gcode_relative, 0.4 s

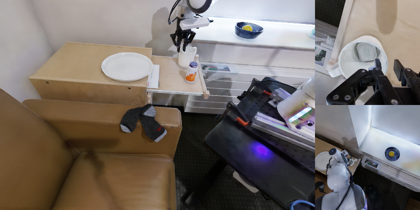R 590 -34 29, -3 -6 -100, 43 90 -6, 30. Camera 107 628 417, 48 -50 -72, -68 -73 5

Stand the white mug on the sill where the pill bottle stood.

G91 G1 X0.0 Y0.3 Z-11.5 A0.0 B0.0 C0.0 S30.0
